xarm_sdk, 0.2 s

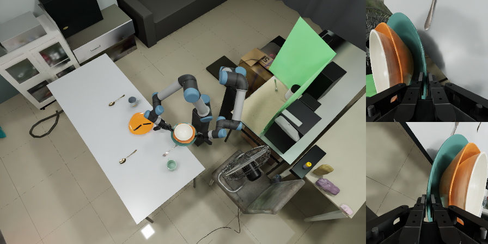R -199 504 73, 61 45 -65, 52 39 76, 7. L 6 644 78, -65 -40 -64, 55 34 -77, 6. Camera -797 1162 2086, 35 -29 -89, -64 -77 -1
right.set_servo_cartesian([-199.0, 503.7, 73.1, 130.3, 0.2, 126.8])
right.set_gripper_position(67)
left.set_servo_cartesian([6.5, 644.2, 77.9, -130.1, -0.2, 121.6])
left.set_gripper_position(62)

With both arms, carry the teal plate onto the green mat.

right.set_servo_cartesian([-205.4, 488.7, 76.6, 130.3, 0.3, 129.8])
right.set_gripper_position(5)
left.set_servo_cartesian([-7.4, 636.2, 77.8, -129.9, -0.2, 124.6])
left.set_gripper_position(0)
